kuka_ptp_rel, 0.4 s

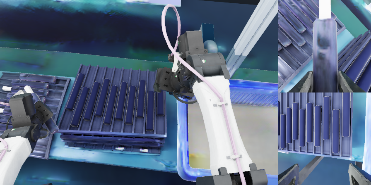R joints 13 99 105 -77 -15 17, 356 -107 418, 24 32 -92, 1 -95 -32, 63. L joints 16 70 31 -10 -5 -31, 302 334 260, 62 27 -74, 65 -70 29, 30. Camera 8 -46 1051, 46 3 -89, 10 -100 2

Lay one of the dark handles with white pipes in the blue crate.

R: PTP_REL {A1 1.70, A2 4.72, A3 2.32, A4 1.89, A5 -3.65, A6 2.57}
R: GRIP(62.3)
L: PTP_REL {A1 -7.12, A2 -0.75, A3 0.70, A4 -0.17, A5 2.23, A6 -1.73}
L: GRIP(0.0)
